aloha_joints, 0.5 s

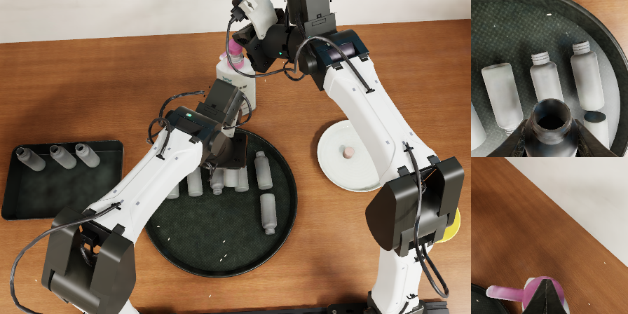R joints 18 118 113 -32 -29 -19, 517 0 276, 53 68 -51, 79 -62 0, 0. L joints -31 104 82 -51 6 -23, 334 28 119, 18 -24 -95, -18 -96 21, 30. Camera 24 20 891, 37 0 -93, -5 -100 -2
[-0.538, 1.820, 1.425, -0.897, 0.107, -0.401, 0.32, 0.313, 2.058, 1.972, -0.557, -0.503, -0.340, 0.00]

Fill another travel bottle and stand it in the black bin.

[-0.280, 1.664, 1.225, -0.340, 0.350, 0.123, 0.00, 0.313, 2.058, 1.972, -0.557, -0.503, -0.340, 0.00]
